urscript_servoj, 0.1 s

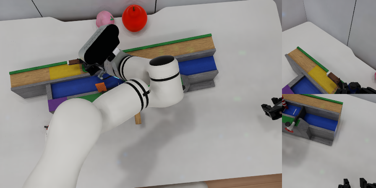R joints 6 53 -108 -120 70 61 14, 291 -315 171, 32 14 -94, 41 -91 0, 28. L joints -93 -114 156 38 127 85 62, 482 155 172, 47 53 -71, 75 -66 0, 17. Camera 165 48 932, 25 -3 -97, -12 -99 0
servoj([0.1125, 0.9305, -1.8853, -2.0859, 1.2136, 1.0695, 0.2509]) # right
rq_move(141) # right
servoj([-1.6277, -1.9862, 2.7303, 0.6554, 2.2201, 1.4828, 1.0734]) # left
rq_move(185) # left

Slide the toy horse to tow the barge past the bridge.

rq_move(142) # right
servoj([-1.5914, -1.9364, 2.7435, 0.7408, 2.2288, 1.4993, 1.0429]) # left
rq_move(255) # left
